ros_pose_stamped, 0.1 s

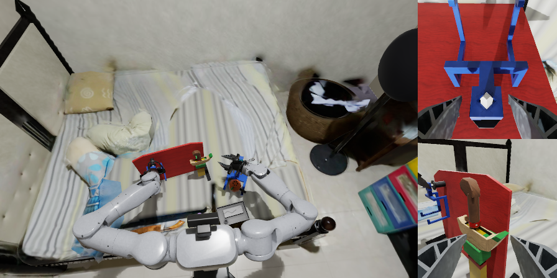R 493 -129 366, 56 80 -19, 82 -58 -1, 45. L 484 287 354, 69 13 -71, -20 98 -1, 48. Camera -106 -20 1524, 55 -4 -84, -10 -99 -2
right_pose: {position: {x: 0.4925, y: -0.1289, z: 0.3662}, orientation: {x: -0.688, y: -0.352, z: -0.561, w: 0.297}}
right_gripper: {position: 0.0452}
left_pose: {position: {x: 0.4840, y: 0.2871, z: 0.3543}, orientation: {x: -0.095, y: 0.920, z: 0.033, w: 0.378}}
left_gripper: {position: 0.0481}

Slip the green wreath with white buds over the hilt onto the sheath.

right_gripper: {position: 0.0464}
left_pose: {position: {x: 0.4634, y: 0.2947, z: 0.3728}, orientation: {x: -0.112, y: 0.916, z: 0.021, w: 0.384}}
left_gripper: {position: 0.0487}
